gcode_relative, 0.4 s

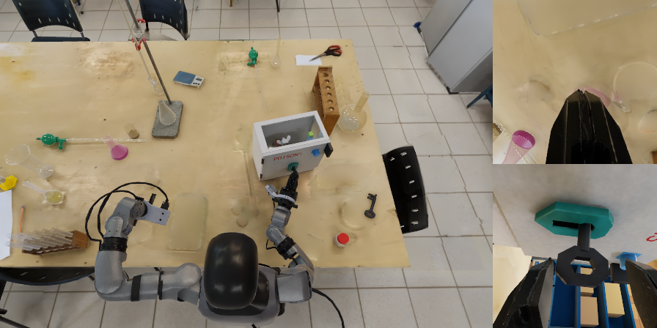R 378 -199 132, 92 -38 6, 1 17 98, 55. L 241 314 152, 26 -2 -97, -92 31 -25, 0. Camera -12 -25 1024, 44 1 -90, 0 -100 -1

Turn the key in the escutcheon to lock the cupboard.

T1 G91 G1 X3.3 Y-1.8 Z-1.3 A-29.8 B6.0 C8.9 S56.2
